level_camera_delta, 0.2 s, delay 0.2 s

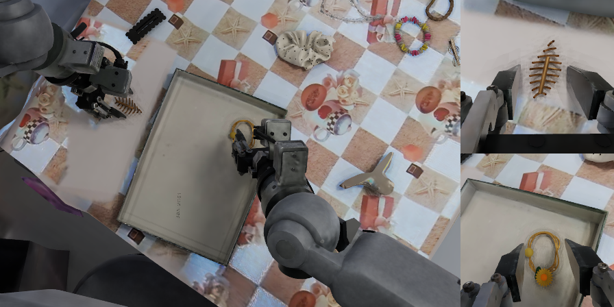R 35 1040 239, -20 76 61, 98 16 11, 41. L -189 1090 304, 37 93 -8, -22 0 -98, 45. Camera 1107, 0 98 19, 100 0 0

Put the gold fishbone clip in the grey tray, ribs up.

R500500500500500500501 L500502499500499500473
